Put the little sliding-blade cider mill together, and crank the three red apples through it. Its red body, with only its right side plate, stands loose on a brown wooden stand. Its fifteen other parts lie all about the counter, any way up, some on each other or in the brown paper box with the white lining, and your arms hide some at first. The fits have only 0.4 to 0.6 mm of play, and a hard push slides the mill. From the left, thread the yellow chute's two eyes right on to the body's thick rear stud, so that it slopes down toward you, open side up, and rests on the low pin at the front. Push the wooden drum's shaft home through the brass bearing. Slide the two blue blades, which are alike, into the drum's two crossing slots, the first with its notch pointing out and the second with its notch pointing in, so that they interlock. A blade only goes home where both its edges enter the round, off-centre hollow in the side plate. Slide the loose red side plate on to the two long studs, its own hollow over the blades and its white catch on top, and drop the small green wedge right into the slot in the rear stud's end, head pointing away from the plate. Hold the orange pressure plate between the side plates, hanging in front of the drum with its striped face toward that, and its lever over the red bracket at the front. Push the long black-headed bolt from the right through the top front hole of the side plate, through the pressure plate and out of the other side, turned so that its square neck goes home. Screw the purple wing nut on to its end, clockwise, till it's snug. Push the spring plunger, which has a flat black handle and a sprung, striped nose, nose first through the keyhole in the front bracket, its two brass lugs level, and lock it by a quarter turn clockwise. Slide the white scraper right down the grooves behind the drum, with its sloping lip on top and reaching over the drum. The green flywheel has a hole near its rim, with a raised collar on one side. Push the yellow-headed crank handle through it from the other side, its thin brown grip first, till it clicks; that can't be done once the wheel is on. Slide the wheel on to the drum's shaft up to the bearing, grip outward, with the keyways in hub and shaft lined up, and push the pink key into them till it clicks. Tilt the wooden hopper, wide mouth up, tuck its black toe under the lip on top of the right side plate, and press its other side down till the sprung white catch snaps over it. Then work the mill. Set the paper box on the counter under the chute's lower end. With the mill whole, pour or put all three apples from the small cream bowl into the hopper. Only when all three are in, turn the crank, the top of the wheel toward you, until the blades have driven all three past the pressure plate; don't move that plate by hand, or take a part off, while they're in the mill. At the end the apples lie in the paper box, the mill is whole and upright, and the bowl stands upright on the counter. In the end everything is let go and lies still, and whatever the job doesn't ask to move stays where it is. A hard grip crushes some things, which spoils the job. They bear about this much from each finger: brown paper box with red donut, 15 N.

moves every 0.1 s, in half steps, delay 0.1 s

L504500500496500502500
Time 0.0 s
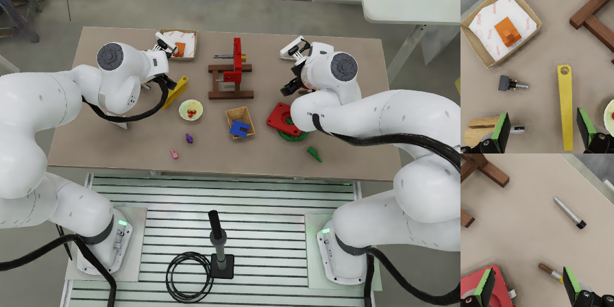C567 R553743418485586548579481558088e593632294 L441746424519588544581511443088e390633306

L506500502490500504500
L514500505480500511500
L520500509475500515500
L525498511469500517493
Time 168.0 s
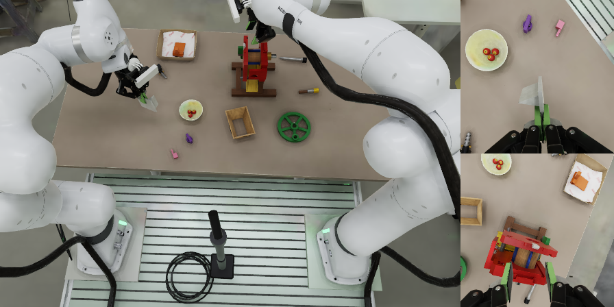C567 R514703429475596511467481592045e584635315 L430739396524592470441490420005e393633306

R474502449520486493511 L565476513491506478495
R474502449520486493508 L563476511491506478495
R474500449522486495508 L563478513491508480495
R476500451522486495508 L565478513489508478495
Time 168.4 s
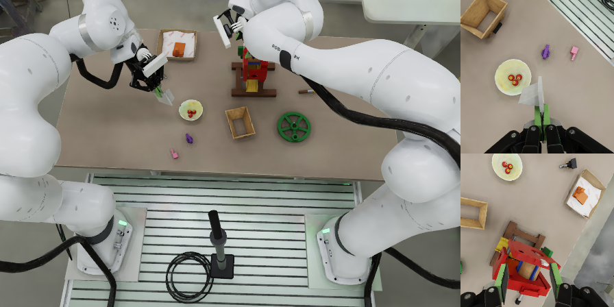C567 R507702419477595522456470584058e589633305 L443734398536586464436495423005e394633314

R474504449520486493506 L565476513489506478495
R472502449520486493500 L563476513491506478495
R474500451522486495500 L563476511491506478495
R474500451522486495500 L565476511491506480495
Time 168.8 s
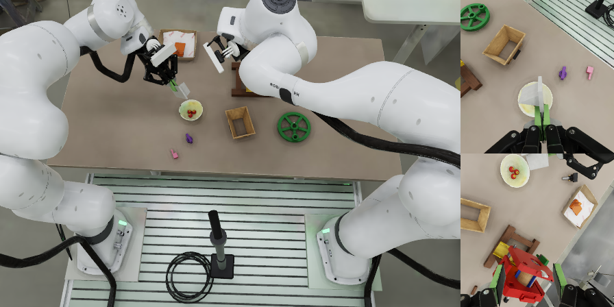C567 R501702409478592533445460573065e593632297 L457730401547576456432500427005e395635323

R478506457518488495500 L565478513491508478495
R479510469514490495500 L565476513491508478495
R481512475514490495500 L563476513491506478495
R487512487510496498500 L561476513493506480495
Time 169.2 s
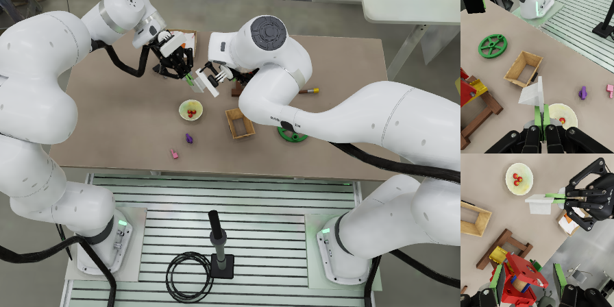C567 R495703400478588543437454562065e595632292 L470726403556565449429506430005e398637332

R496512496 L553478510493506482495
R498510506 L544482508493506486495
R496508504500498500500 L536486508493504488495
R496506502 L524488505496502490495
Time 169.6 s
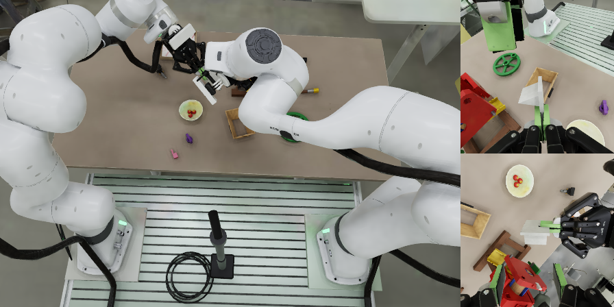C567 R494705399478587545436453560065e595632291 L481722406561556444428512432005e399640339

R500504504 L520490503498502492495
L518490501498502494495
L518492503498502494495
L516494503496502496495
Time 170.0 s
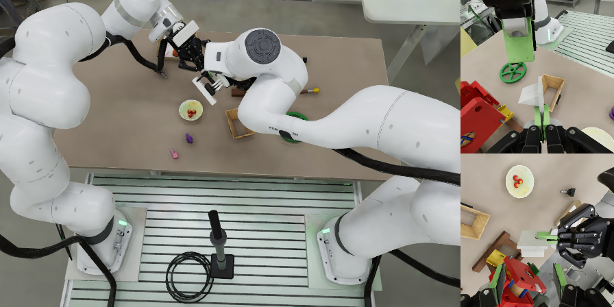C567 R494706399478587545435453560065e594632292 L486720407564551443428515433005e400642342

L512492501498502496495
L514492501498502496495
L514492501498502494495
L510496500
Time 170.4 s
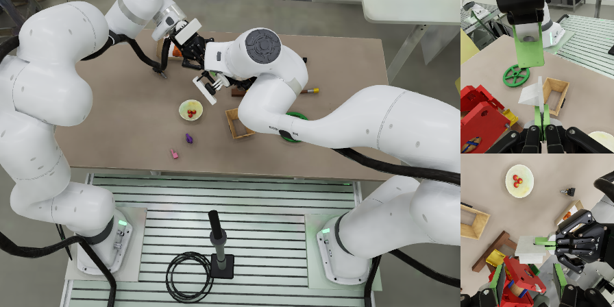C567 R494706400478587545435453560065e594632292 L488719407565549441427516433005e401643344

L504498500
L500496498
L500496498
L500496498
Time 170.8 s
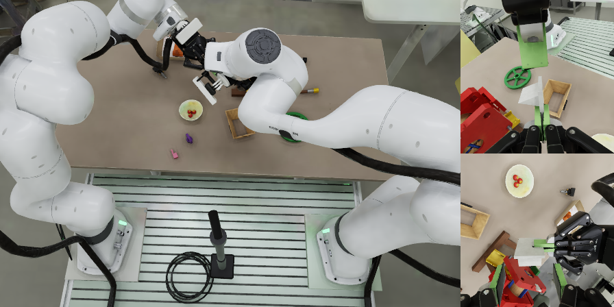C567 R494706400478587545435453560065e594632292 L489719407565548441427516433005e401643345

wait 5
R498504502
R496508504
R494518508
R495522512
R495520512502502498500
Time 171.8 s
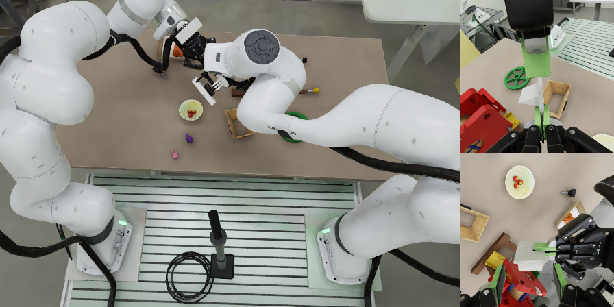C567 R493708400478587544435453560065e593632293 L489719407565547441427516433005e401643345

R497514512
R496510508
R496510510
R498510510
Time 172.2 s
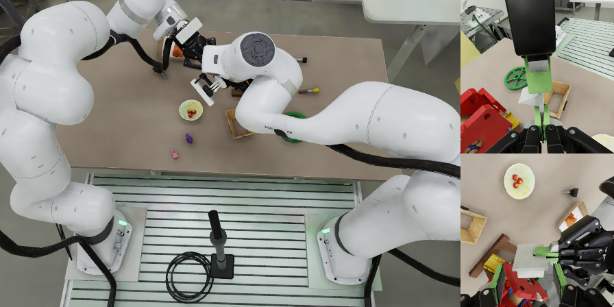C567 R492712402479587545435453560065e591632296 L489719407565548441427516433005e401643345

R496510508
R498508506
R498504504
hold
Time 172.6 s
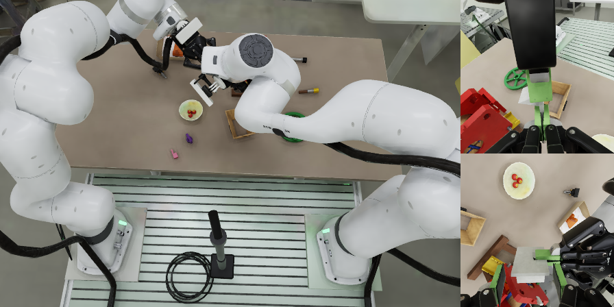C567 R491714403479587545435453560065e590632297 L489719407565548441427516433005e401643345

R500498502502500500460
R500498502502500500460
R502500502502500500460
R502500502500500500460
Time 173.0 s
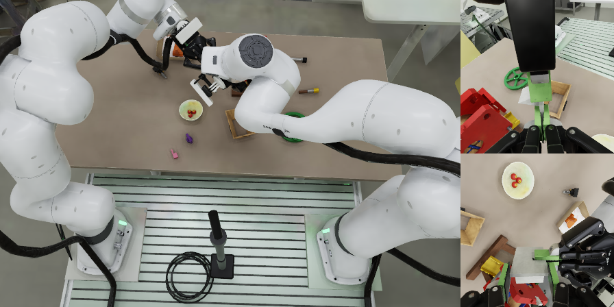C567 R491714403478587545435453559050e590632297 L489719407565548441427516433005e401643345

R502500502500500500460
R502500500500500500460
R502500500500500500460
hold
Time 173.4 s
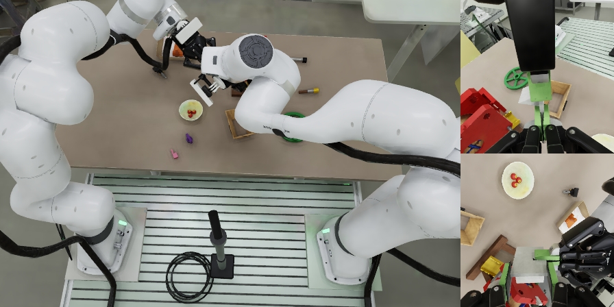C567 R491714403478586545435453559048e590632297 L489719407565548441427516433005e401643345

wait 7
L500500500500500500516
L500500500500500500516
L500500500500500500515
R494496498 L500502502500500500506
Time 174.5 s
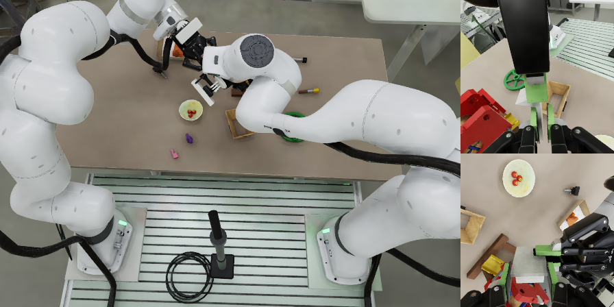C567 R492714404479587545435453560048e590632297 L489719407565547440427516433018e401643345

R494498498
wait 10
L496496504
L492494508
L477482523500498502500
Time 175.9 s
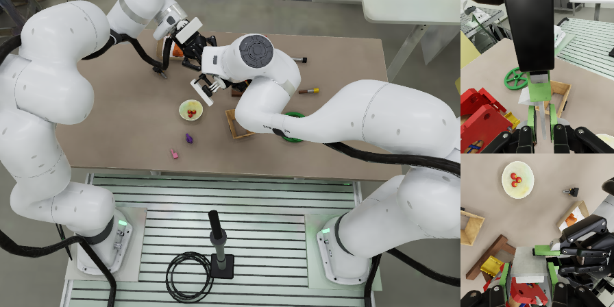C567 R491714404478586545435453559048e590632297 L489719407565547440427516433021e401644345

L466474536
R508496500500504500490 L473470555500492506500
R514492501498508502490 L487476565501488512500
R516490501498508500490 L499484554503488512500
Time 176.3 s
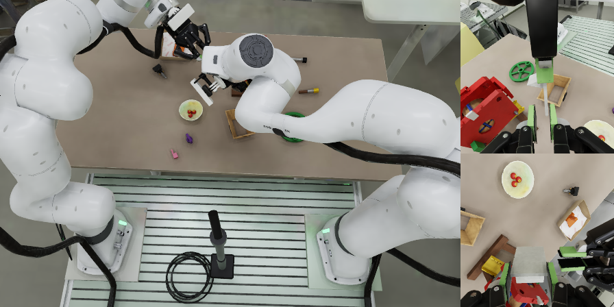C567 R492713404479587545437453562048e590632296 L483714418566551445431513429021e400645348

R524486503498514502490 L503486554503486512500
R532482503496522504490 L505488562501480514500
R538478502496522504490 L509488568501480516500
R536478502494522504490 L511486568503482516500
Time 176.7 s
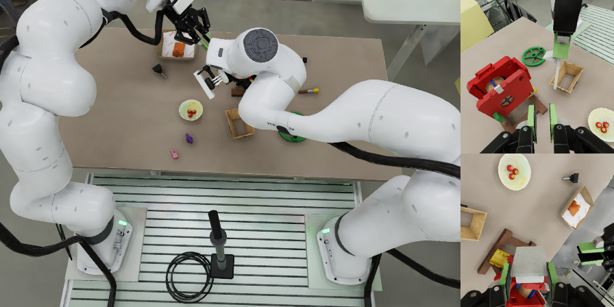C567 R497710405482587546446453569048e592632294 L484711429567557453438509422021e401647351

R532480504494524504490 L507486570503482516500
R532478506496524504490 L505486566503482516500
R530478505496524504490 L507488566501480516500
R528478505494526504490 L509488568503480516500
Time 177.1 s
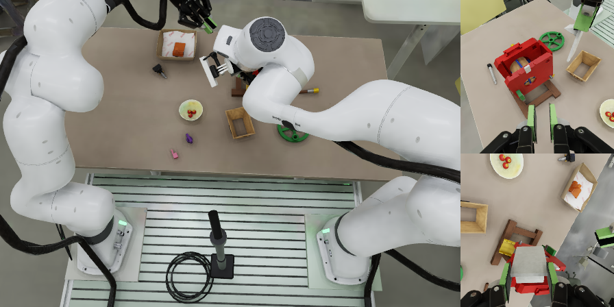C567 R505705406488589545463454581048e594632292 L485708445566567464450503413021e403652356

R526478507494524504490 L509486566503482516500
R525474511494528504490 L507488560501482514500
R529474511492534506490 L507488558501484514500
R529470515492536506490 L502494534502490508500
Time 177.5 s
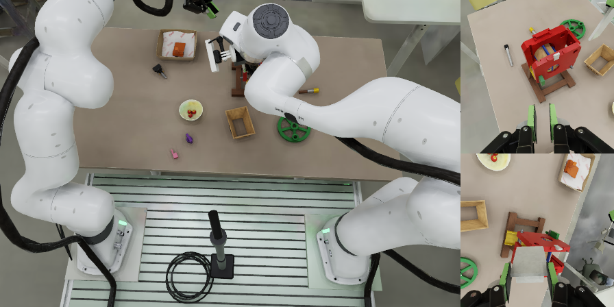C567 R510701408493590543480457588048e594632291 L487706456563573473460500408021e406656361

R523472517492536506490 L500496510
R517476519492536506490 L498498496
R513474519492536506490 L498496498
R513474519492536506490
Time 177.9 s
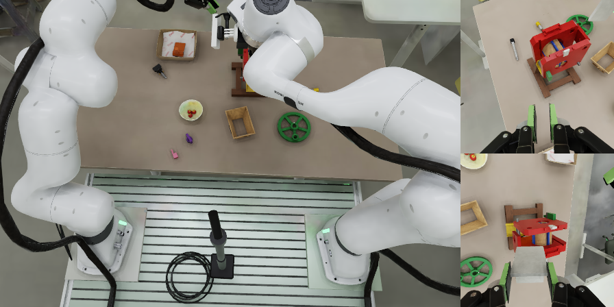C567 R515695412500592538511462592048e591632294 L487706459561575475463500407021e407658362

R511478520490536506490
R507480522490536506490
R505482524492536506490
R501482524492536506490
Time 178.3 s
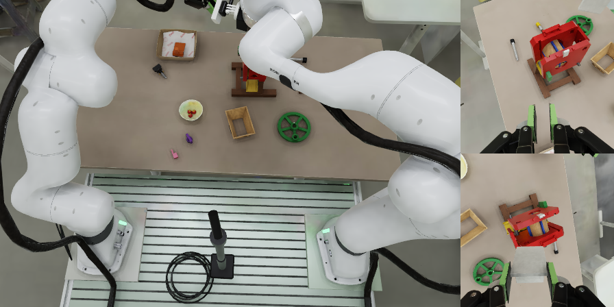C567 R517691416504594532534468588048e588632299 L487705459562575475463500407021e407658362

R501484524492536506490
R499486526490536508490
R499490526490536508490
R497494526492534506490
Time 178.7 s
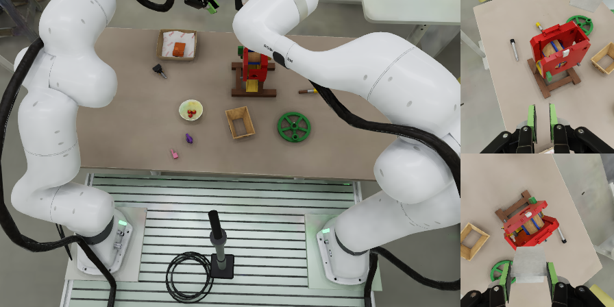C567 R518688421507597525559476577048e584634308 L487705459562575475463500407021e407658362

R497494528492534506490
R495498528492536506490
R499498530490536508490
R497504532490536508490
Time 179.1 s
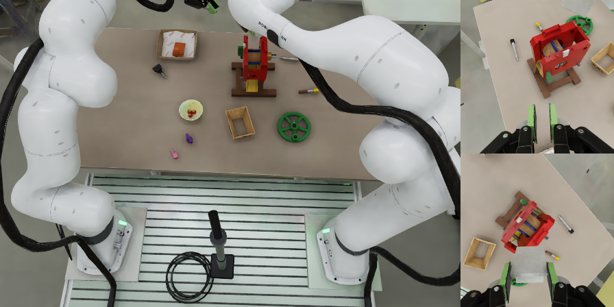C567 R518688427508598517580484557048e580637318 L487705459562575475463500407021e407658362

R497506532492536508490
R497510532492536506490
R495514530492536506490
R500518534490536508490
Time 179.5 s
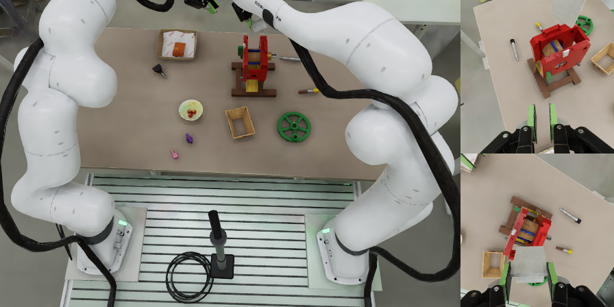C567 R517690433507599510592490537048e577640326 L487705459562575475463500407021e407658362

R502522536490536508490
R504524534492534508490
R501524530494530506490
R501518518496520506490
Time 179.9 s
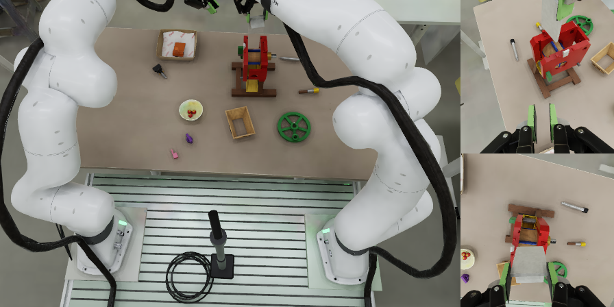C567 R518696441503600503600497509048e574646336 L487705459562575475463500407021e407658362

R503516514496514504490
R502516510496510504490
R500516510498508502490
R500514508498508502490
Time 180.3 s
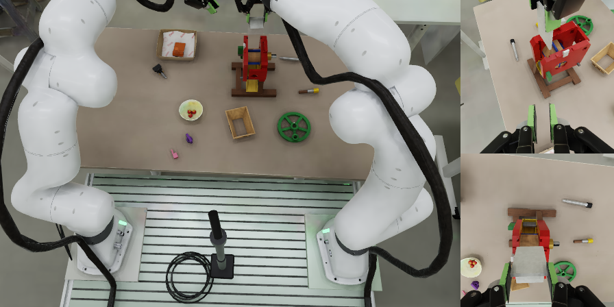C567 R518700443501600500600499501048e573647338 L487705459562575475463500407021e407658362

R500508506500506502490
R500510504
R500512504
R500514502
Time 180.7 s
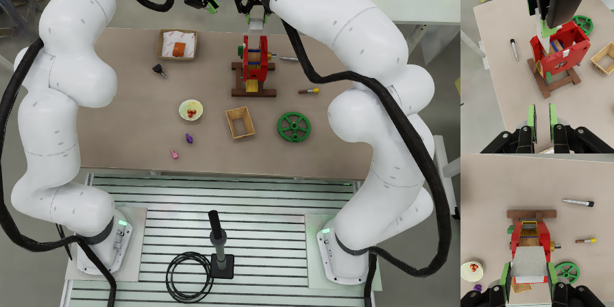C567 R518702444501600500600499498048e573648339 L487705459562575475463500407021e407658362

R500510502
hold
hold
hold
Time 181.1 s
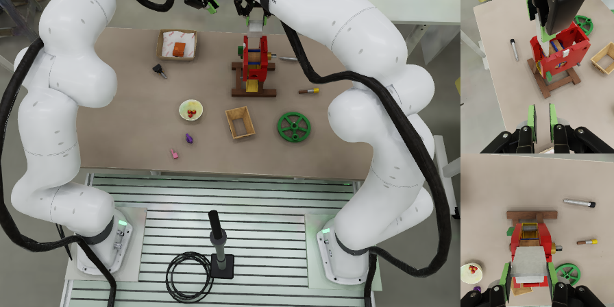C567 R518704444501600500600499498048e573648339 L487705459562575475463500407021e407658362

hold
hold
hold
hold
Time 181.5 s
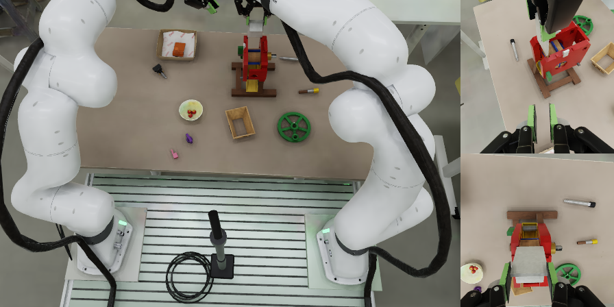C567 R518704444501600500600499498048e574648339 L487705459562575475463500407021e407658362

hold
R500500498
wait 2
R500502500500500502490
R500506500
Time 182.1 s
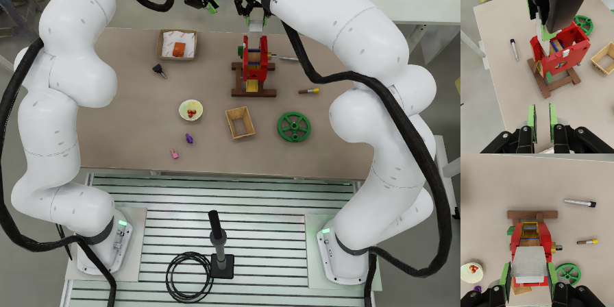C567 R518704444500600500600500498048e574647339 L487705459562575475463500407021e407658362

R500510498
R498510498
R498508500
R500504500
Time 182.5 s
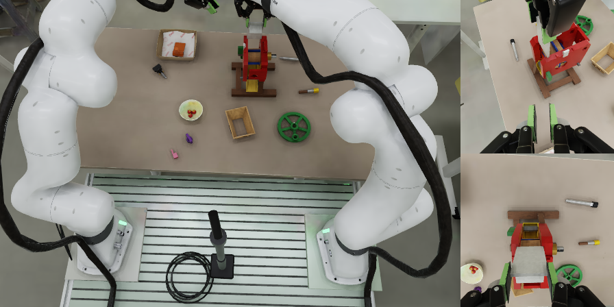C567 R518705444500600500600500498048e574647338 L487705459562575475463500407021e407658362

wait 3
R500504500
R500510500
R500520500
R500526500
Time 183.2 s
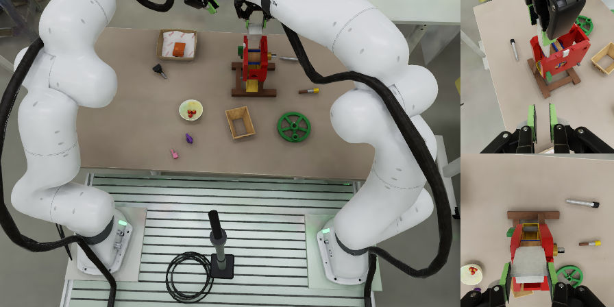C567 R518708444500600500600500498048e574647338 L487705459562575475463500407021e407658362

R502530500
R502530500
R500518500
R500516500
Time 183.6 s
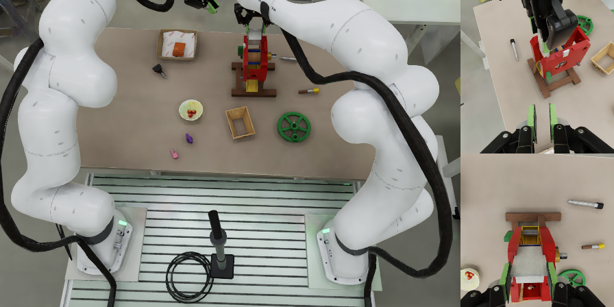C567 R518714444500600500600500498048e574647338 L487705459562575475463500407021e407658362

R500514500
R500520500
R500512500
R500510500
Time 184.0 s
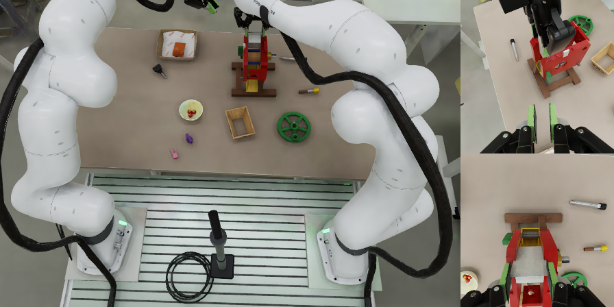C567 R518716444499600500600501498048e575647338 L487705459562575475463500407021e407658362

R500510500
R500516500
R500512500
R500508500
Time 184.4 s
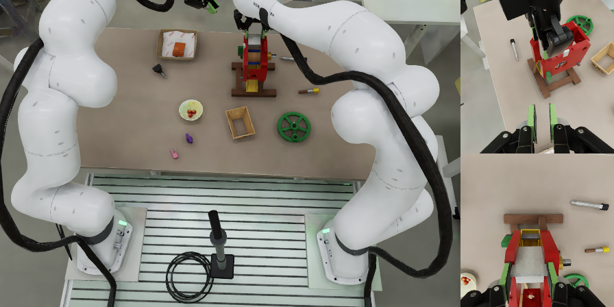C567 R518719444499600500600501498048e575647338 L487705459562575475463500407021e407658362

hold
hold
hold
hold
R500500500500500500516
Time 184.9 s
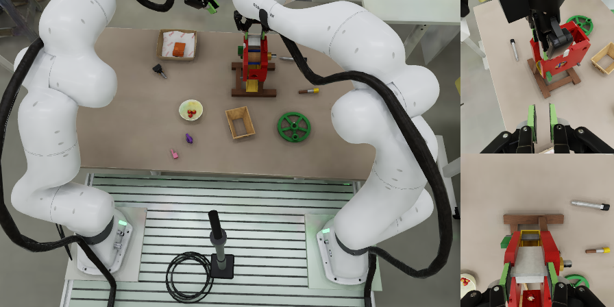C567 R518719444499600500600501498048e575647338 L487705459562575475463500407021e407658362

R500500500500500500516
R500500500500500500516
R500500500500500500509
hold
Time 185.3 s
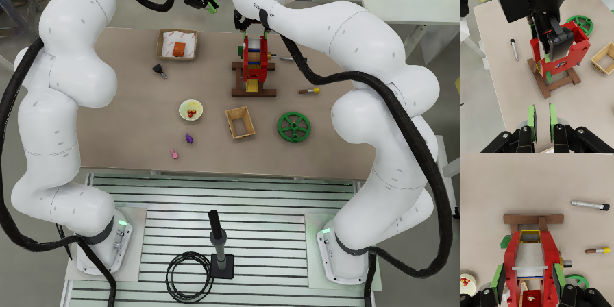C567 R518719444499600500600501498064e575647338 L487705459562575475463500407021e407658362

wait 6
R500494500
R500486500
R500470498
R502460498
R500472498
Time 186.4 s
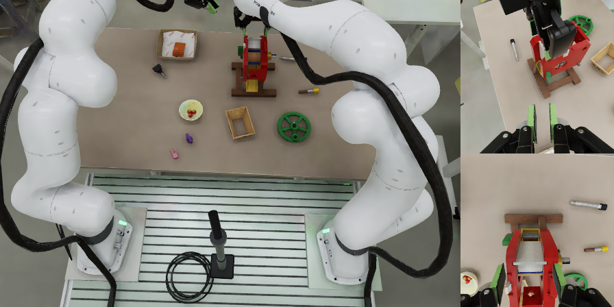C567 R518715444499600500600501498064e575646337 L487705459562575475463500407021e407658362

R500492500
R500506500
R500504502
hold
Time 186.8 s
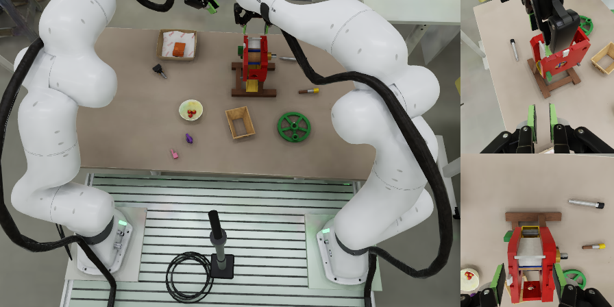C567 R518713444499600500600501498064e575647338 L487705459562575475463500407021e407658362

hold
L494506500502500504500
L488514501502498510500
L474530499509494522500
L466538498513492529500
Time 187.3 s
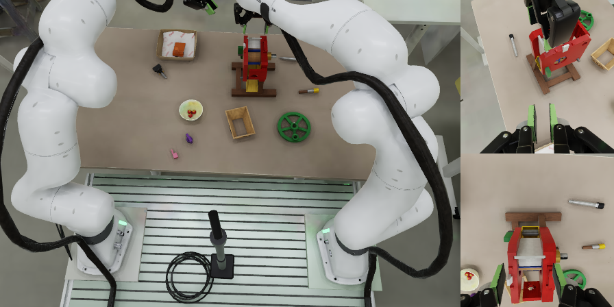C567 R518713444499600500600501498064e575647338 L485708459558578477464500407021e407656361

L460544494517492531500
L458548496517490531500
L456554498518488533507
L458550496518490533507
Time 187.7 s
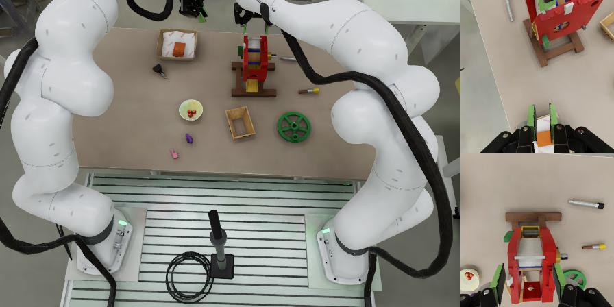C567 R518713444499600500600501498064e574647338 L476717459540591490470503405022e408650353

L460546494518488533505
L456548496516488533500
L456552498518488533500
L458550500518486533500
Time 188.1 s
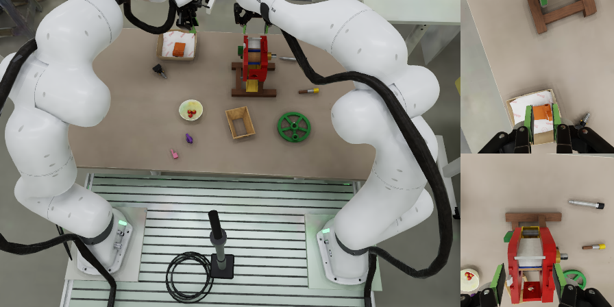C567 R518713444499600500600501498064e574647338 L467727458517598504476508403028e409646346

L458550498517486531500
L462544500515488529500
L474528503511492520500
L480522503509494516500
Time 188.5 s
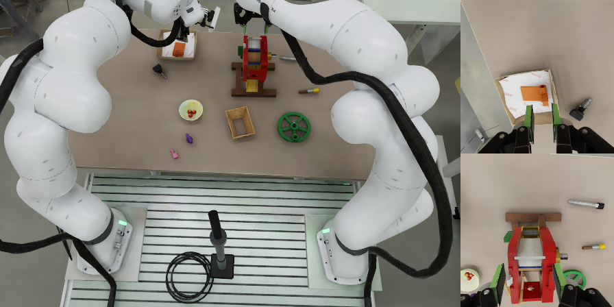C567 R518713444499600500600501498064e574647338 L459736458495599515483514403028e410644343

L480520503509492516500
L480526503509492516500
L488520503507494512500
L490512504506496508500
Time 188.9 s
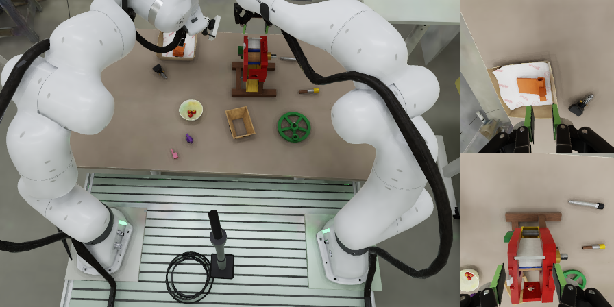C567 R518713444499600500600501498064e574647338 L455742458483596520486518403028e412645342

L492508504504498508500
L494510500504498508500
L492512502504496508500
L490512502504496508500
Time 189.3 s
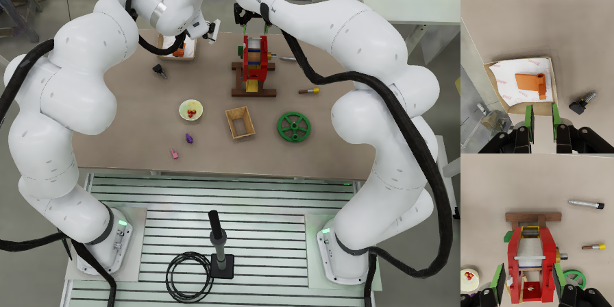C567 R518713444499600500600501498064e574647338 L453743458478595522487520403028e413645343

L492512504504496508500
L496506502
hold
hold
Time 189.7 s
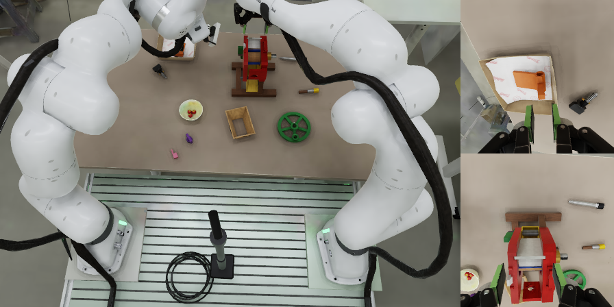C567 R518713444499600500600501498064e574647338 L452745459475594524488521403028e414646343

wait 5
L498508504
L494518506
L490532510
L490534510
L492530508502500498500
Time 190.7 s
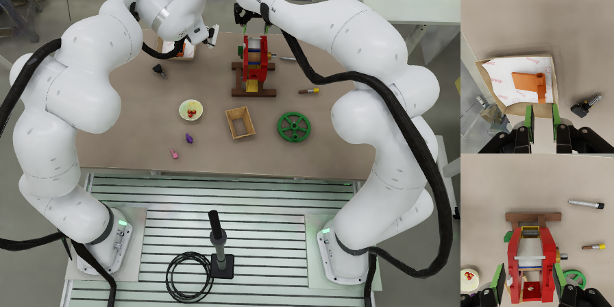C567 R518713444499600500600501498064e574647338 L450750460474594524488521403028e415647345

L496518506
L496516506
L496514506
L496516506
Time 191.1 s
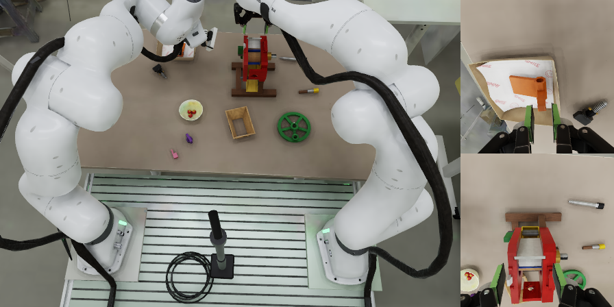C567 R518713444499600500600501498064e574647338 L449753461475594524489522403028e415648346

L496514506
L496510504
L498510504
L498510504
